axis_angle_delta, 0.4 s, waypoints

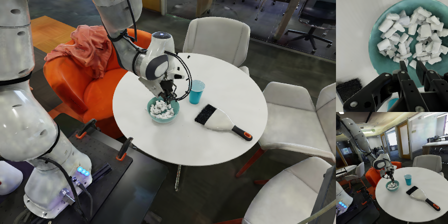R 480 -139 113, 4 -3 -100, 43 90 -1, 21. Camera -67 -420 756, 58 29 -76, 45 -89 0

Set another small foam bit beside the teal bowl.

position: -0.2 -0.2 -7.3; rotation: 0.19 0.28 0.94 8.1; gripper: 2.1
